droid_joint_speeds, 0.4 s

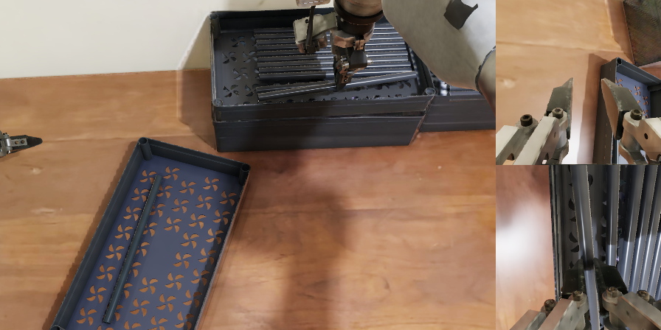R joints 51 77 -108 44 48 -8 -75, 677 -174 150, 6 1 -100, 99 16 6, 11. L joints -62 -26 115 -87 -129 29 15, 590 303 129, 51 -55 -66, -14 -81 57, 26. Camera 109 -17 880, 50 -1 -86, -2 -100 0

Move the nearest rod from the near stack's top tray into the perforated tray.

[0.16, -0.12, 0.01, 0.26, -0.01, -0.09, 0.15, 1.00, -0.11, -0.07, 0.18, 0.00, -0.06, -0.06, 0.06, 0.70]
